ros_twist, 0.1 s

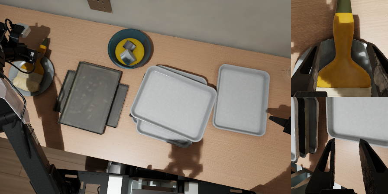R 295 -359 172, 40 47 -79, -9 -83 -54, 28. L 501 506 60, 44 -10 -89, -24 -97 -1, 57. Camera 184 44 865, 21 2 -98, 8 -100 0

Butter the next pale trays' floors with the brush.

right_twist: {linear: {x: 0.000, y: 0.000, z: 0.000}, angular: {x: 0.00, y: 0.00, z: 0.00}}
right_gripper: {position: 0.028}
left_twist: {linear: {x: 0.030, y: -0.005, z: -0.075}, angular: {x: 0.00, y: 0.00, z: 0.00}}
left_gripper: {position: 0.058}
